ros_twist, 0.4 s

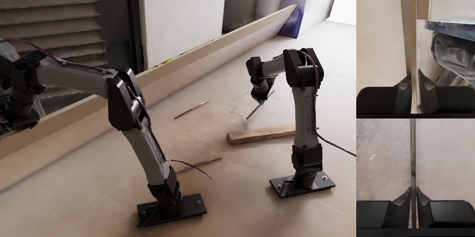R 472 -316 58, 42 -56 -71, -80 -60 -1, 10. L 199 634 248, 11 50 -86, 74 54 41, 10. Camera -541 340 746, 80 -19 -57, -23 -97 0

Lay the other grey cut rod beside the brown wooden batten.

right_twist: {linear: {x: -0.010, y: -0.011, z: -0.040}, angular: {x: 0.00, y: 0.01, z: 0.00}}
right_gripper: {position: 0.000}
left_twist: {linear: {x: 0.000, y: 0.000, z: 0.000}, angular: {x: 0.00, y: 0.00, z: 0.00}}
left_gripper: {position: 0.000}
